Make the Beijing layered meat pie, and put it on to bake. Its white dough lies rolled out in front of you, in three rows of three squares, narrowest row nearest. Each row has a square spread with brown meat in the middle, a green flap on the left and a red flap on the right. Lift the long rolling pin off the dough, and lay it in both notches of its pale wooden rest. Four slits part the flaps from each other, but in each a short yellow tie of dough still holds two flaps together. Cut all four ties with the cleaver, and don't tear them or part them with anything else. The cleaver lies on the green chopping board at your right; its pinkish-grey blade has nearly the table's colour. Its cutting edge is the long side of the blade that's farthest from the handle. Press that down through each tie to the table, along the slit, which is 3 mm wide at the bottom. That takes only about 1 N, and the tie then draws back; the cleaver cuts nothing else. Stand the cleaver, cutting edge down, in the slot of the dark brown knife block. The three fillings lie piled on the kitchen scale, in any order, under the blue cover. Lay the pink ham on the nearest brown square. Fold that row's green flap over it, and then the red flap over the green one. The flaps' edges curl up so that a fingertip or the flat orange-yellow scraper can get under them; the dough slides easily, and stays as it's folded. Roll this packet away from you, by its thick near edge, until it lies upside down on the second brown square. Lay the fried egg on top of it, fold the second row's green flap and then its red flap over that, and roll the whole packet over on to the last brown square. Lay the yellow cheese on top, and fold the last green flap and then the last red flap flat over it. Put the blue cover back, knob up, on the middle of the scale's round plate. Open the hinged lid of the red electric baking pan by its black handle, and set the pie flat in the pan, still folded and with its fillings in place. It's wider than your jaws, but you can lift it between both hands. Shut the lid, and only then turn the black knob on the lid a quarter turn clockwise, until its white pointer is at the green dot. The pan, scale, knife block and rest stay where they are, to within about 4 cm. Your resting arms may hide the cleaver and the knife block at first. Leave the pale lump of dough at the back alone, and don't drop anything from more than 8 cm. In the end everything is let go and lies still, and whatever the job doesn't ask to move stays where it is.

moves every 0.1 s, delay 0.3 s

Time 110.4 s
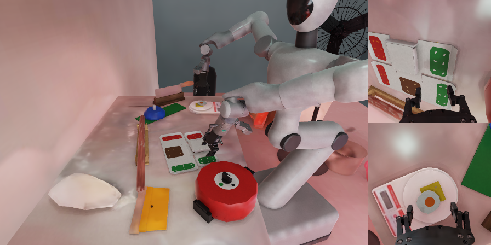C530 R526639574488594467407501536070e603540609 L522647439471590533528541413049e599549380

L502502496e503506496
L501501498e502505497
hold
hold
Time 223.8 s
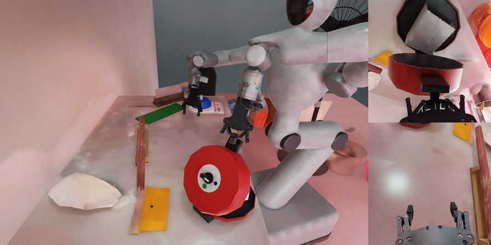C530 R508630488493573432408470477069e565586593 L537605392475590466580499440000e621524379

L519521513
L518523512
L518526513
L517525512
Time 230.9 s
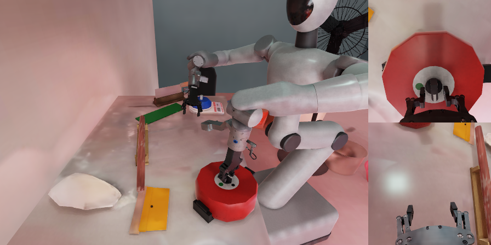C530 R508630488493573432408470477069e565586593 L536639391494599509577499564034e614550371

L500503500500500500466
L499501500500500500466
L499500500500500500478
L500500500500500500489
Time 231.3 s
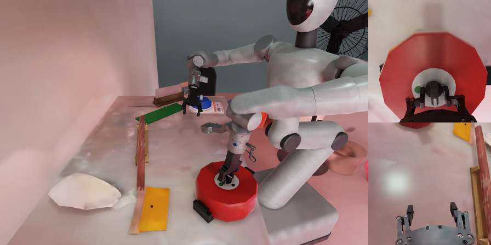C530 R508630488493573432408470477069e565586593 L536642391494599509577499564029e614551371

L500500500500500501489
L500500500500500501489
hold
hold
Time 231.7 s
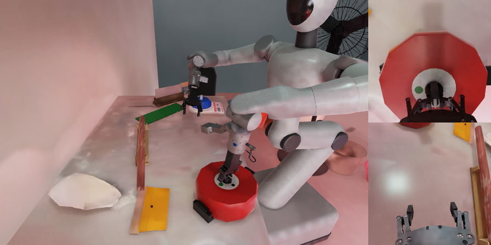C530 R508630488493573432408470477069e565586593 L536642391494599509577499564012e614551371

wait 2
L500500500500508500490
L500500500500516500490
L500501500500519499490
L500501500500519499490
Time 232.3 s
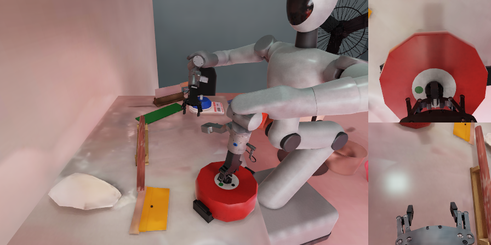C530 R508630488493573432408470477069e565586593 L536642391493599509578500562012e614551371

L500500500499519500490
L500500500499519500490
L500500500500519499490
L501500500500519499490
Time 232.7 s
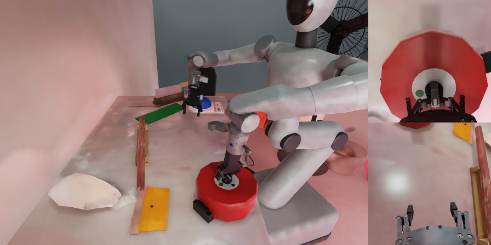C530 R508630488493573432408470477069e565586593 L536642391496599511592499539012e612549372

L501500500500519500490
L501500500500519500490
L501500501500519499490
L501500501499519499490
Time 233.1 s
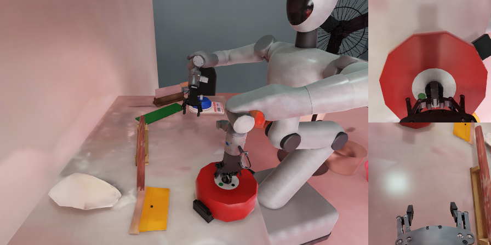C530 R508630488493573432408470477069e565586593 L536642391499599512599500511012e610549373

L501500500499519499490
L501500500500519499490
L502501500500519499490
L502501500500519499490
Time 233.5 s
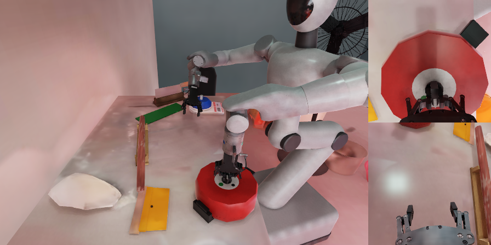C530 R508630488493573432408470477069e565586593 L536642391502599511599500483012e608549374

L502500500500519499490e492495506
L502500500499519499490e492494507
L502500500499520499490
L502501500500520499490
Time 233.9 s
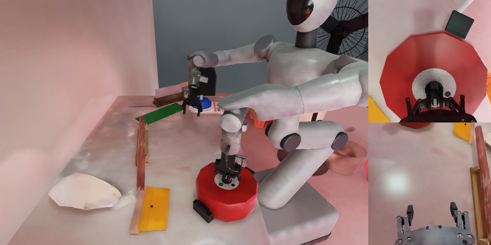C530 R508630488493573432408470477069e565586593 L536642391505599510590500456012e605549375

L501501500500519500490
L501501499499519500490
L501500499499511499490
hold
